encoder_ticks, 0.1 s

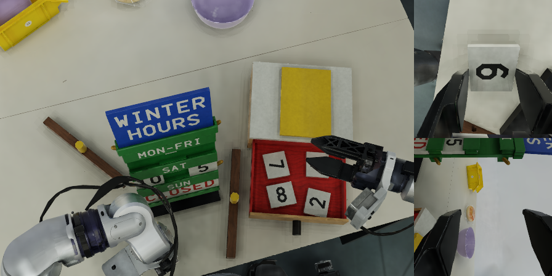R joints -38 -110 61 9 -22 -68 -48, 245 -203 217, 55 83 -13, 21 1 98, 57. L joints -87 44 -80 -20 45 -74 -52, 178 67 38, 2 0 -100, 95 32 2, 41. Camera 77 9 939, 30 -8 -95, -24 -97 0
1612,792,2741,2150,1799,1278,1501,57,1055,2552,1142,1818,2560,1203,1455,41

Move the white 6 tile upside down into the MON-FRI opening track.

1612,792,2741,2150,1799,1278,1501,58,1078,2658,1132,1771,2509,1272,1423,0
